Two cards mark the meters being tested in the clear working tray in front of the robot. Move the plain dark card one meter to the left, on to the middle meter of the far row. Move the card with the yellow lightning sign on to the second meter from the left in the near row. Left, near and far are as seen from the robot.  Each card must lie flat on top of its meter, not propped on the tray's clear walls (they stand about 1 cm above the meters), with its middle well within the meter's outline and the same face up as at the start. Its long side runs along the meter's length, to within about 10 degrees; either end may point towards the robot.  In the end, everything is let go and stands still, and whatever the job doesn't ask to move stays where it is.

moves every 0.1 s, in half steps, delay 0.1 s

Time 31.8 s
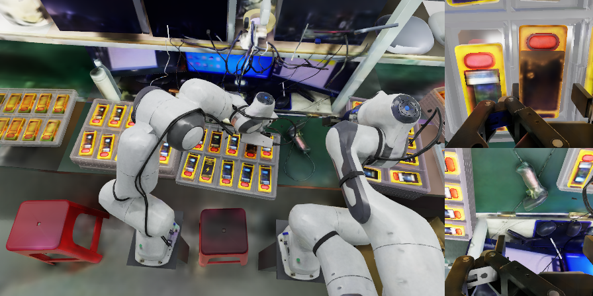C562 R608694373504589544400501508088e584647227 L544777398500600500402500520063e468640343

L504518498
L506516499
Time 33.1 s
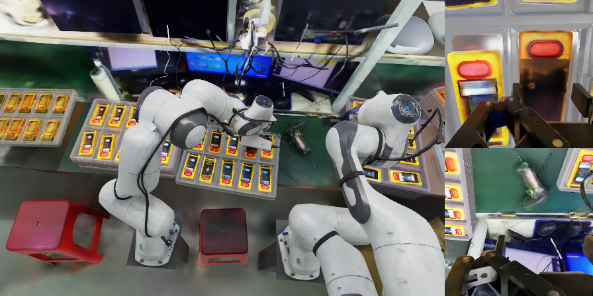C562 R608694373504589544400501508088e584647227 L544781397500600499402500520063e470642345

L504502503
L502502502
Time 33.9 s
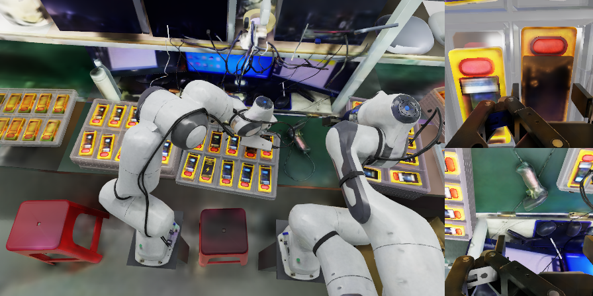C562 R608694373504589544400501508088e584647227 L544782398500600500402500520062e470642345

L500500500500500500487
L496498497
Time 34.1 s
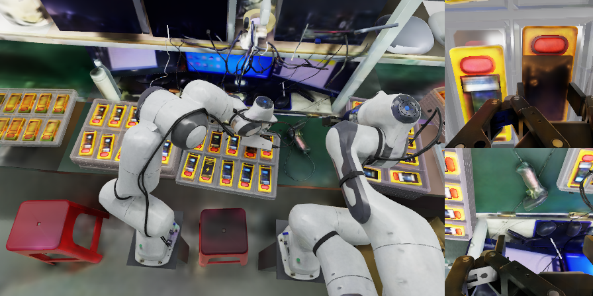C562 R608694373504589544400501508088e584647227 L545781398501600501402501520053e470642345

L496498497
L496498497
L496498497
L496498497
L496498497
L496498497
L496498497
L496498497
L496498497
L496498497
L496498497
L496498497
L496498497
L496498497
L496498497
L496498497
L496498497
L496498497
L496498497
hold
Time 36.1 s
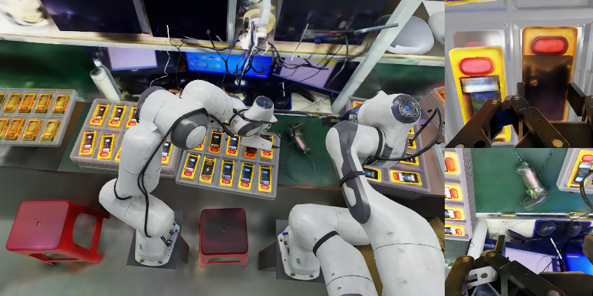C562 R608694373504589544400501508088e584647227 L544781398500600500402500520053e470642345

hold
hold
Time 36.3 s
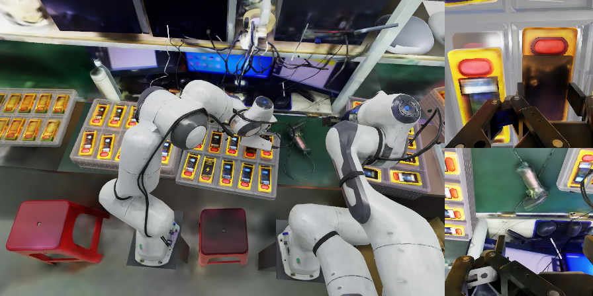C562 R608694373504589544400501508088e584647227 L544781398500600500402500520053e470642345

hold
hold
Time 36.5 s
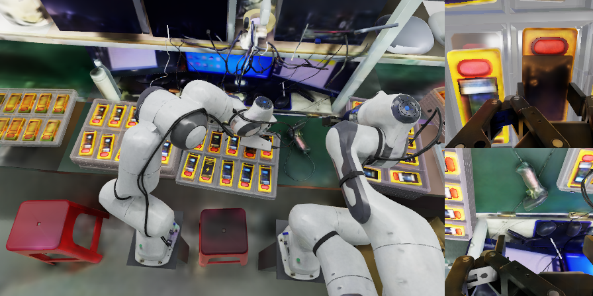C562 R608694373504589544400501508088e584647227 L544781398500600500402500520053e470642345

L504498502
L504498502
L504498502
L504498502
L504498502
L504498502
L504498502
L504486502500500500490
L504472502
L492452503
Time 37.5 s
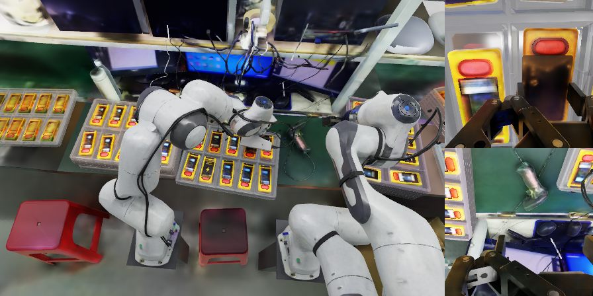C562 R608694373504589544400501508088e584647227 L544781397500600500402500520053e469642344

L481436506502498500490
L449446512
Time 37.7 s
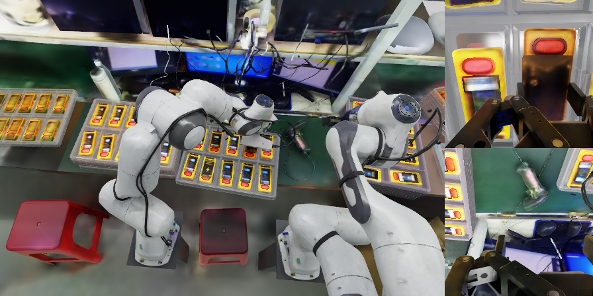C562 R608694373504589544400501508088e584647227 L543776398500600500402500519053e468639342

L421464513502498500490
L419484510
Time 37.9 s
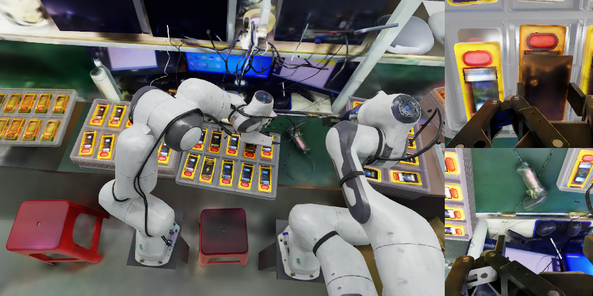C562 R608694373504589544400501508088e584647227 L540773399500600500402500518053e466637341

L412496508500498500490
L420500507502496498490
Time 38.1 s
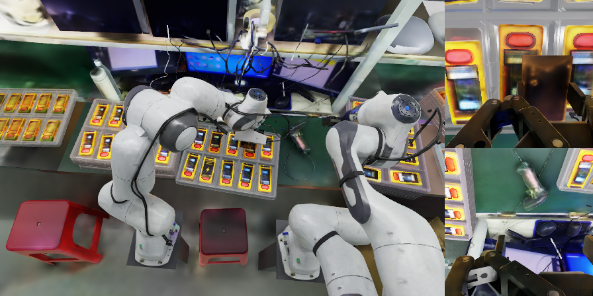C562 R608694373504589544400501508088e584647227 L533772400499600499402499517053e463635340

L436500508
L449510508
